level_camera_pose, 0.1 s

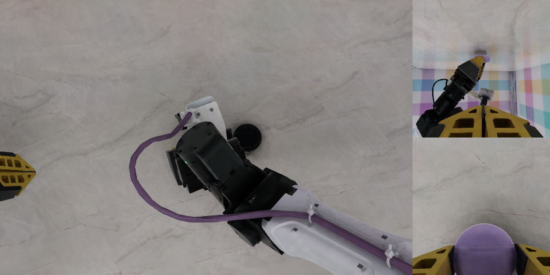R -18 743 206, -35 75 56, 91 12 40, 49. L -248 648 141, 80 55 24, -29 1 96, 0. Camera 780, 0 96 29, 100 0 0
R495686302465575556591512540049 L438662285580555524471501596000

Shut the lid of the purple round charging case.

R500687302487582556598503519007
